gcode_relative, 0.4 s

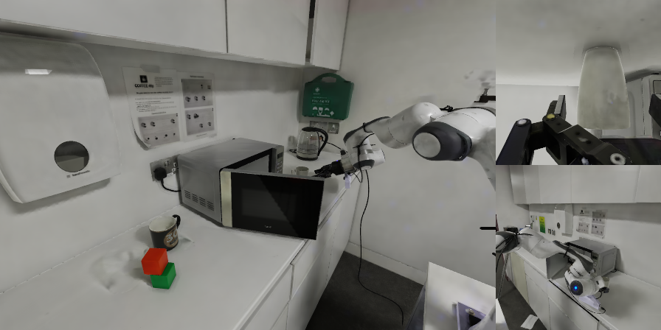R 710 -359 75, 86 18 -48, -21 98 -1, 86. Camera 301 697 549, 60 -72 -36, -77 -64 0

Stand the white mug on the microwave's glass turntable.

G91 G1 X0.2 Y0.4 Z0.2 A0.0 B0.0 C0.0 S86.3
